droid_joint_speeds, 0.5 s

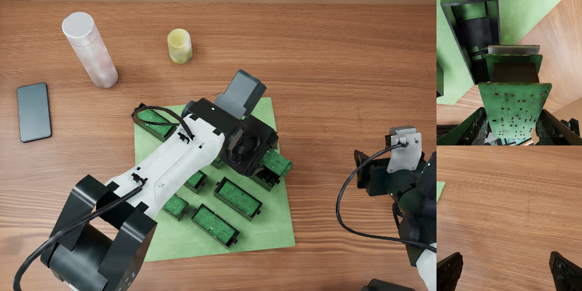R joints -14 57 22 -5 -17 -14, 296 -278 123, 80 10 -60, 12 -99 -1, 75. L joints -36 106 75 -38 28 -88, 295 -56 122, 0 -55 -84, 74 -56 37, 34. Camera 45 49 863, 35 -1 -94, -2 -100 1

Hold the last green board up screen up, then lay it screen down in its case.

[0.00, 0.01, 0.00, 0.01, 0.00, 0.00, 0.20, 0.01, 0.00, -0.01, -0.01, -0.01, 0.01, 0.76]
